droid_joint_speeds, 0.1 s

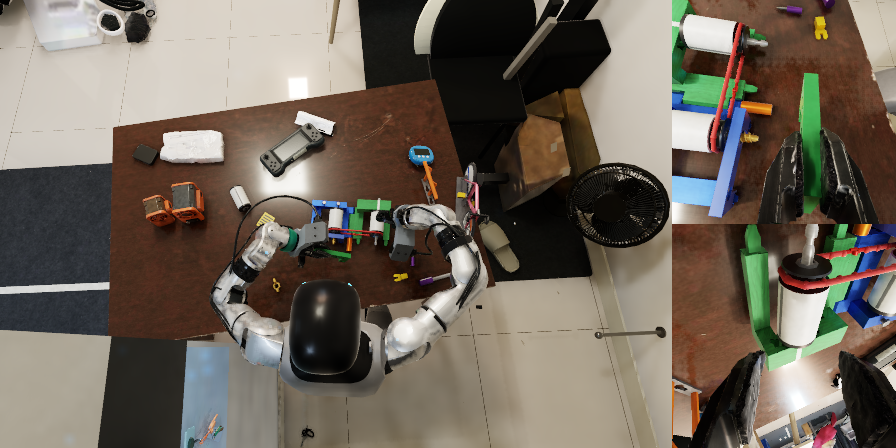R joints -86 -64 78 20 -34 -51 29, 335 -140 106, 28 34 -90, 9 92 37, 50. L joints -44 48 -25 -18 -21 47 -72, 235 26 113, -10 -78 -61, -100 7 7, 12. Camera 1 -12 1078, 31 2 -95, 1 -100 -1

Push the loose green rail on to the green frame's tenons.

[0.00, 0.00, 0.00, 0.00, 0.00, 0.00, 0.00, 0.37, 0.03, 0.00, 0.01, -0.04, 0.01, 0.00, 0.02, 1.00]
